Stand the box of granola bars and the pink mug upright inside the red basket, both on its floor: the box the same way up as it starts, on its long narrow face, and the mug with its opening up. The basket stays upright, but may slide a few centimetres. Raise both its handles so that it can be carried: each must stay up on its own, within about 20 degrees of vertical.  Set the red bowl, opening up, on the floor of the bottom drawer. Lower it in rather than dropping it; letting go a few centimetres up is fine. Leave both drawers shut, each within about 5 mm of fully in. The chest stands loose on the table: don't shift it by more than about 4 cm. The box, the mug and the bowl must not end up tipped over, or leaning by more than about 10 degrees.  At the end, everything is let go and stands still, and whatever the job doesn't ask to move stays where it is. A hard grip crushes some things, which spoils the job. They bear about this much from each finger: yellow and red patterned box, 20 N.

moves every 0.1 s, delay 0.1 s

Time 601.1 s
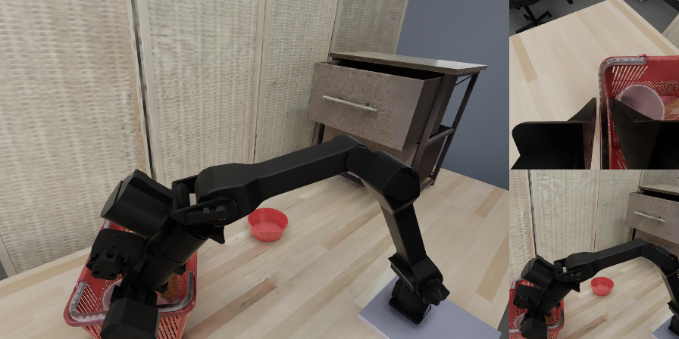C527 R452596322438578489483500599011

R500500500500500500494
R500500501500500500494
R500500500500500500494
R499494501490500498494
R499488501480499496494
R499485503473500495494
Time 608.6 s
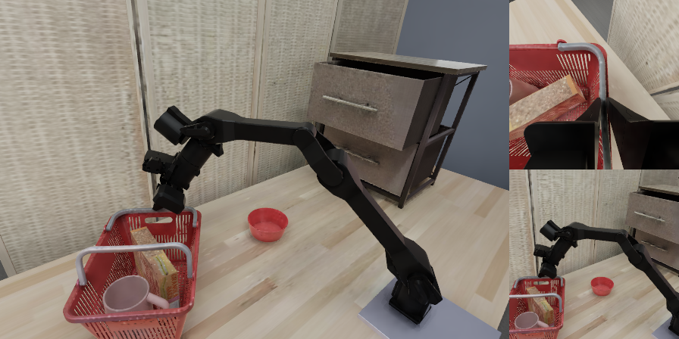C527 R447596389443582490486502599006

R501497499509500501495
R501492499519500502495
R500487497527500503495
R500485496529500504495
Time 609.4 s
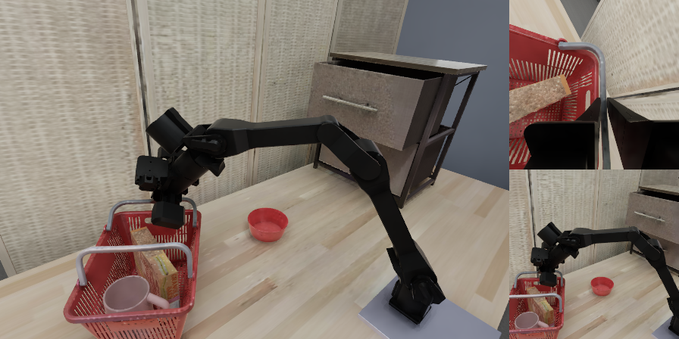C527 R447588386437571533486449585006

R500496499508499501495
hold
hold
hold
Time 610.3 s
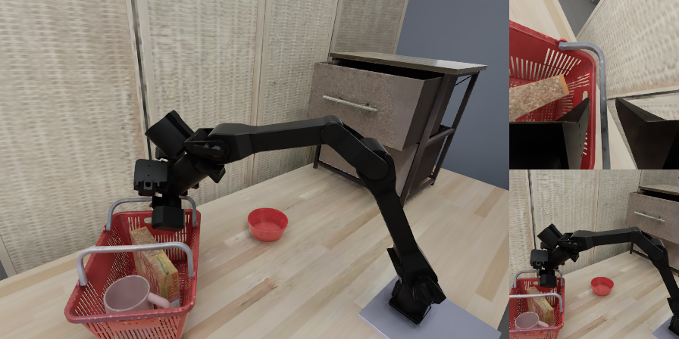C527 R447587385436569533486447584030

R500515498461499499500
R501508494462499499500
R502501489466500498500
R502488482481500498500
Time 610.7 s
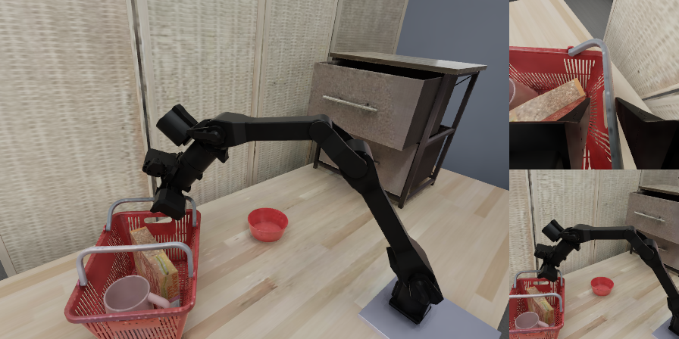C527 R448592385437578496487494599029

R503480479494500499500
R503478476502500501500
R503480476505500501500
R503487478504500500500
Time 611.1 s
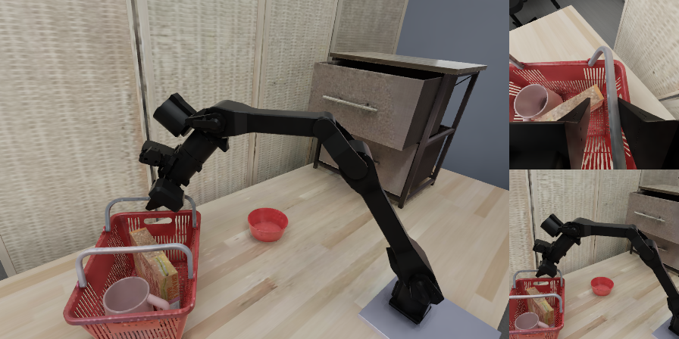C527 R449586378438578489487503599029

R503491480504500500500
R502496489
R501499496
hold
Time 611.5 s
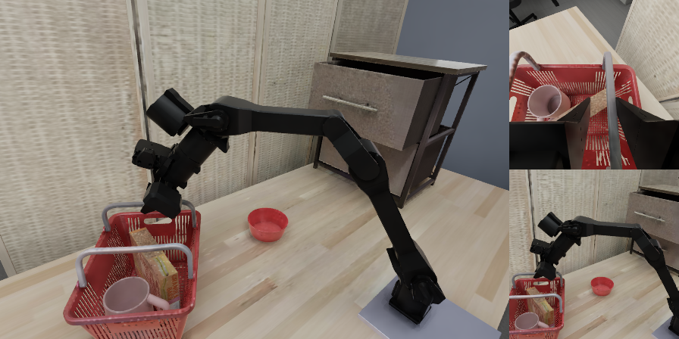C527 R449582370438578493486497599029

hold
hold
hold
R507486503
R514473507
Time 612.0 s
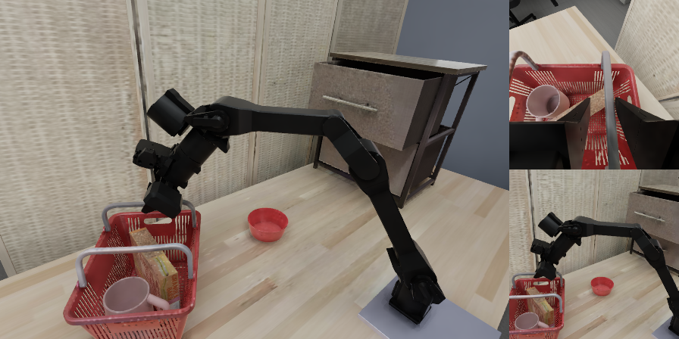C527 R450581370438578493487498599029

R523465513502501501500
R528464517503502501500
R541471525509506500500
R552476532514509499500
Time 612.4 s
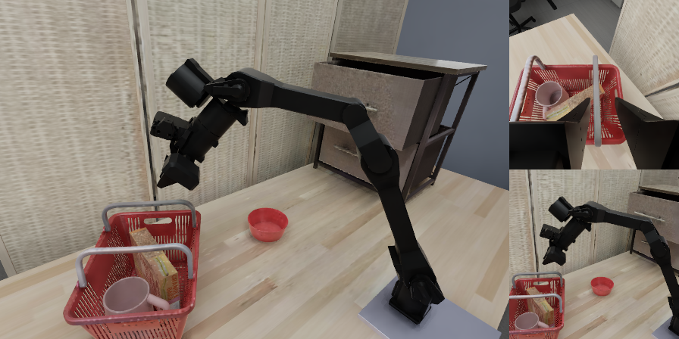C527 R459568376437578497489495599029

R558484538518510498500
R560490539518511497500
R561495539519511495500
R560497539519511494500
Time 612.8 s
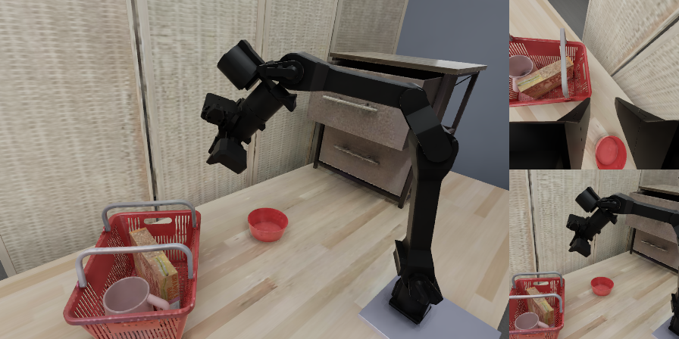C527 R483561390440577524501471596029

R560498539519511494500
R560499540518511494500
R560501539518511493500
R561501539518512493500
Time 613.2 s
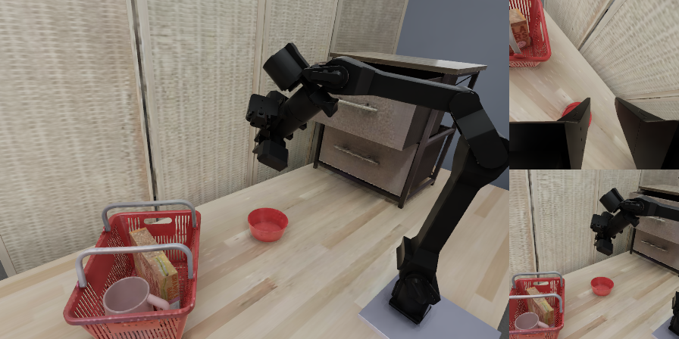C527 R507559406452571551511447584029

R560501539518512493500
R561502540518512493500
R560502539518511493500
R561503538518512493500
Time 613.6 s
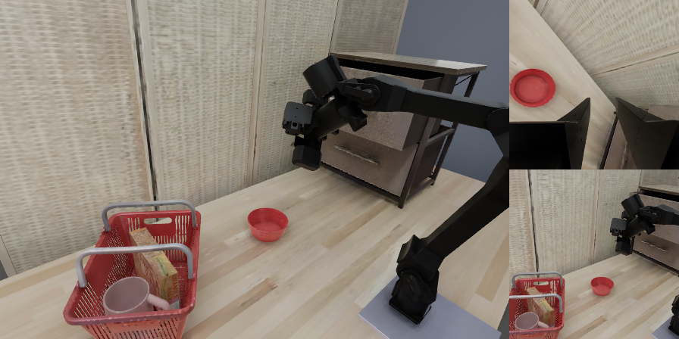C527 R528559420466561572517429568029

R561502538518512493500
R561502538518513493500
R560503538518513493500
R560503537518513493500
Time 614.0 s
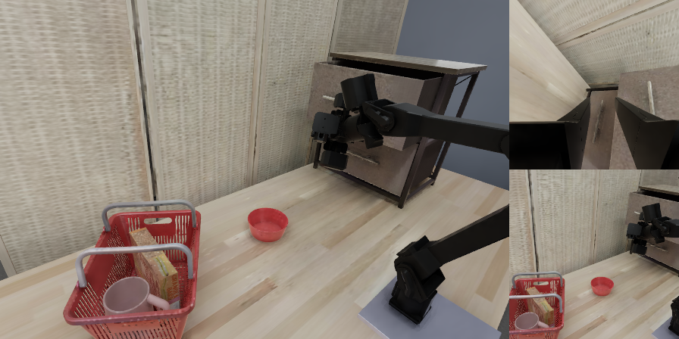C527 R556560437487540591519411542029

R554503533516511493500
R548502529515510494500
R534502521510508495500
R524502515507505496500
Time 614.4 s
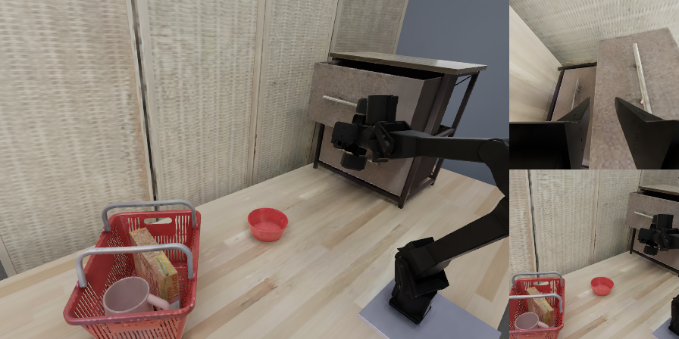C527 R576561450503520598516403519029

R510501507503502498500
R504502502
hold
hold
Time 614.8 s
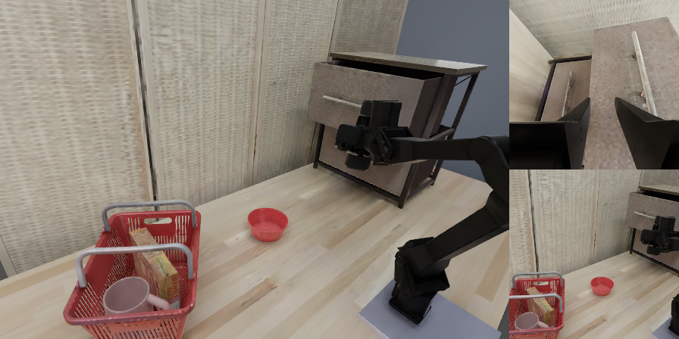C527 R580562453506515599513402515029

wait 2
R511497509500501500500
R522495517500502500500
R525493520
R522493518500502499500
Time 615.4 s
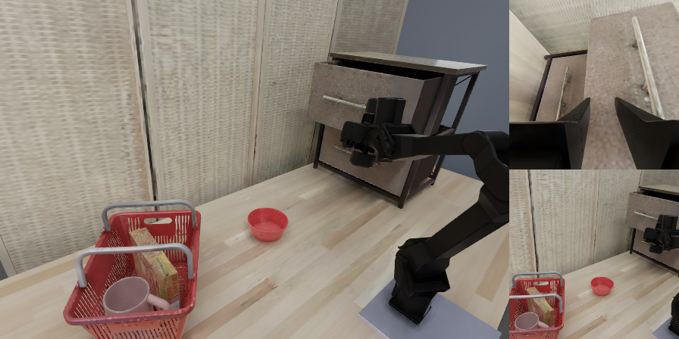C527 R586561457509516598515402514029

R524495520
R526496522
R534498527500502500500
R538499531
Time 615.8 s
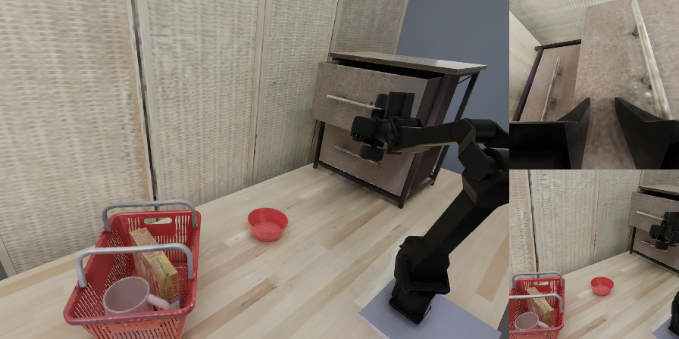C527 R596559466510516598515402515029

R537498531500502499500
R534499528500502499500
R525499521
R519500515
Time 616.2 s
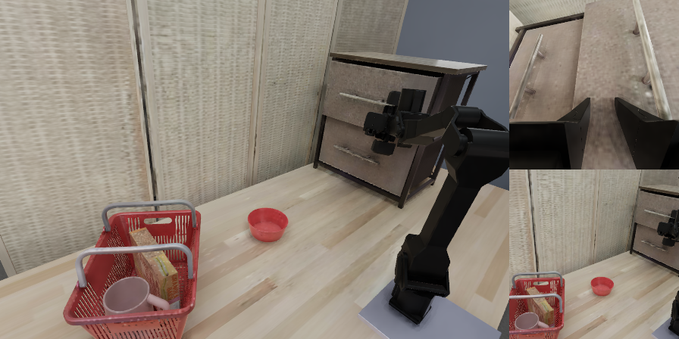C527 R609559477512516598515402514029

R514500511
R512500510
R508500506
R504500502
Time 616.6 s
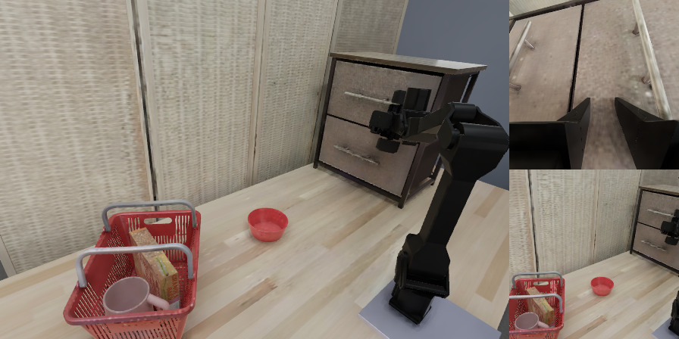C527 R614559481512516598515402514029

hold
hold
R490500491500501500509
R479500482500501500509
R476521482502497500500
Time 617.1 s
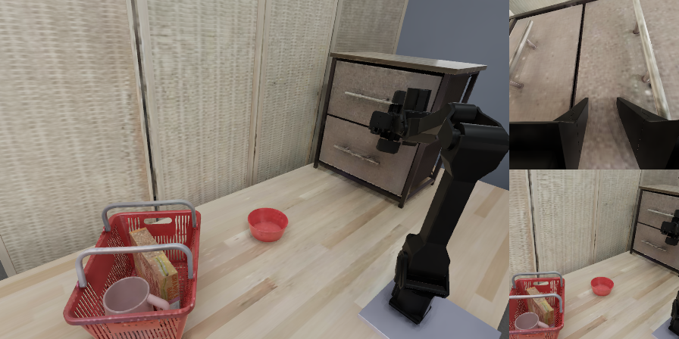C527 R613559479514516598515402514037

R479540487504492500500
R486558493503490500500
R490564497502489499500
R493559499501491500500
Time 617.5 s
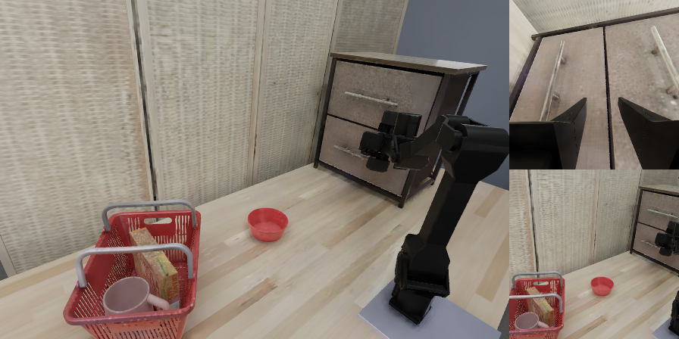C527 R605576475504512599514402512038

R493551499500493500500
R496536500500495500500
R497525499500497500500
R498511500
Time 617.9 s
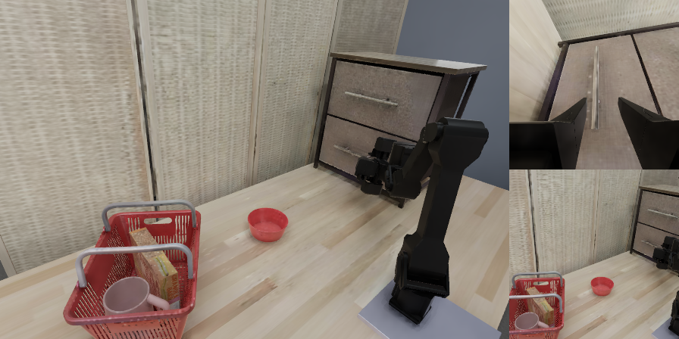C527 R603594474495512599513402512038

R499504500
hold
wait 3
R500500511
R500502523500499500500
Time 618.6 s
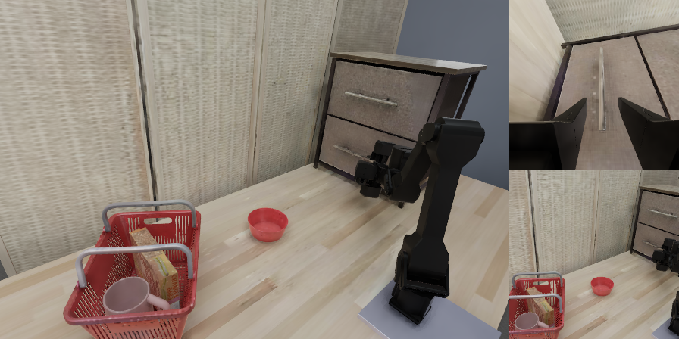C527 R603596474494512599513402512038

R501501530
R501502530501499500500
R501502524
R500502518
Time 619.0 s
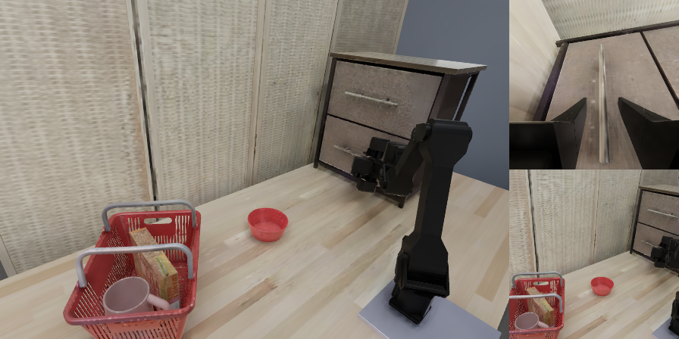C527 R603597485493511599513402512038

R500501509
R500500503
hold
hold
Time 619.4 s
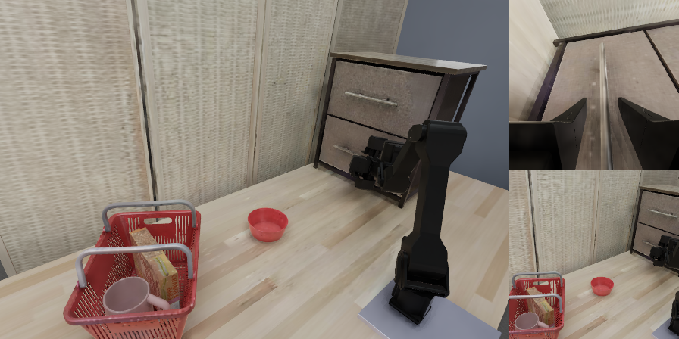C527 R603597489493511599513402512038

R500500500500499499462
R500500500500499499462
R501500500500500500477
R500500500500500500492
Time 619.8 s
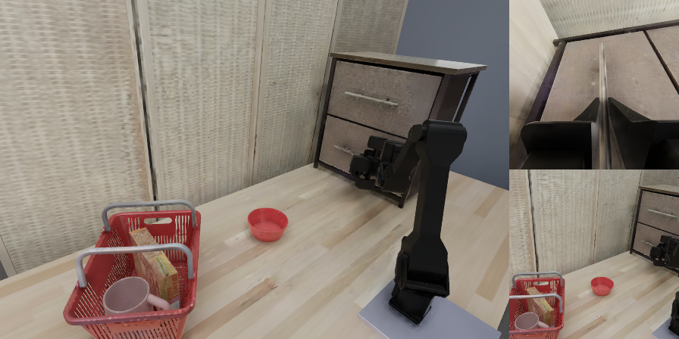C527 R603597489492511599512401512009

R500501500500500500492
R500500500500500500492
R489501490
R477501479499499500492
R466503470
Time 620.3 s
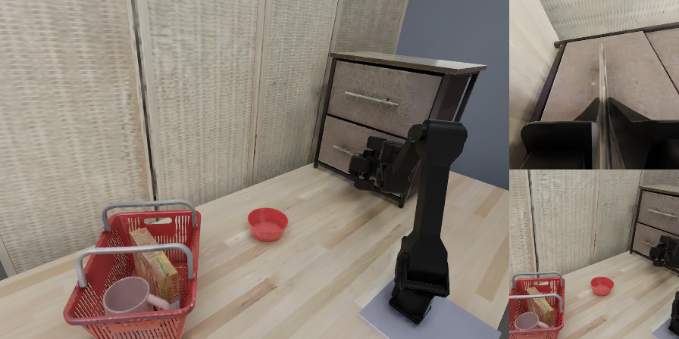C527 R601597486492511599512401512009

R462502466
R459502463
R458502463
R459502463
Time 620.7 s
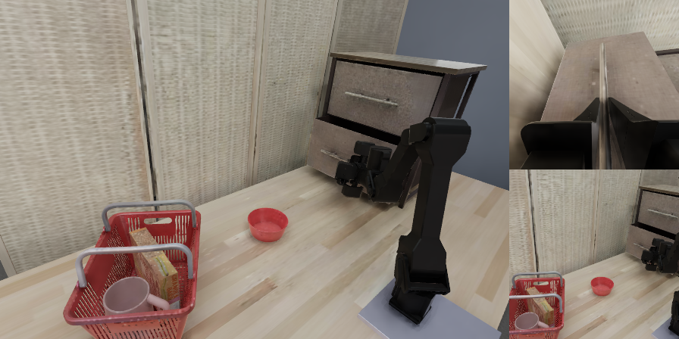C527 R585597473492511599512401512009

R459502463
R463502467
R468502472
R475501478
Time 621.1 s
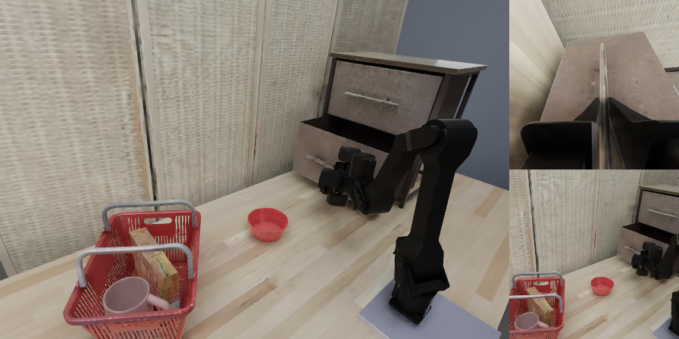C527 R571597461492511599511401512009

R480501482
R489501490
R497501497
hold
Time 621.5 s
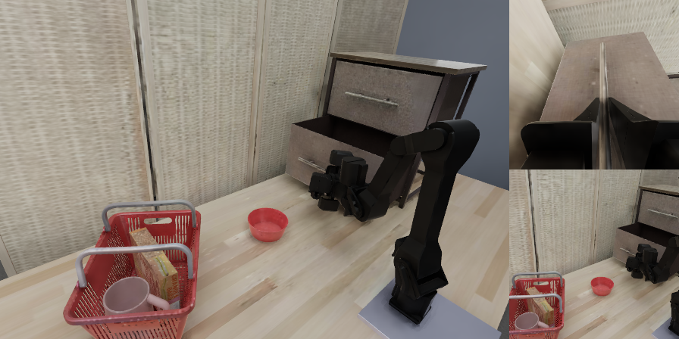C527 R563597453492511599511401512009

hold
R499500499500500499532
R499500498500499500532
R492499486501495500528
